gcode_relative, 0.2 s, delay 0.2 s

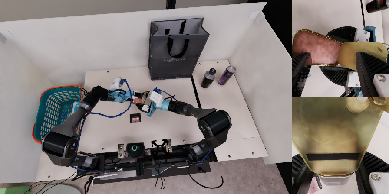R 303 -7 127, 44 82 -37, 89 -46 3, 53. L 297 18 171, 20 -72 -67, -20 -70 69, 67. Camera -108 -13 958, 46 -3 -89, -9 -100 -1

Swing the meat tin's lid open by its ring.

T1 G91 G1 X0.0 Y-1.0 Z-1.8 A-0.8 B0.1 C0.3 S11.7
T2 G91 G1 X0.0 Y0.7 Z-0.6 A0.0 B0.0 C0.0 S78.1
